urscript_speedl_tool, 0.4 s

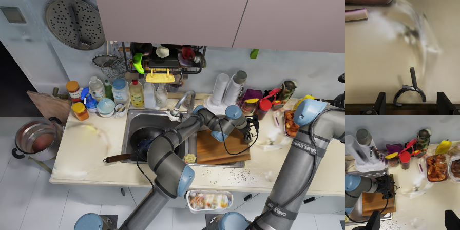R 568 687 464, 8 87 49, 99 0 -16, 82. L 519 1251 636, 57 82 -1, -5 2 -100, 67. Camera 1314, 4 85 52, 100 -4 0

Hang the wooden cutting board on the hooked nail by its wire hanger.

speedl(in_tool([0.000, 0.000, 0.000, 0.00, 0.00, 0.00]), a=5) # right
rq_move(15) # right
speedl(in_tool([-0.001, 0.001, 0.015, 0.00, 0.00, 0.00]), a=5) # left
rq_move(74) # left
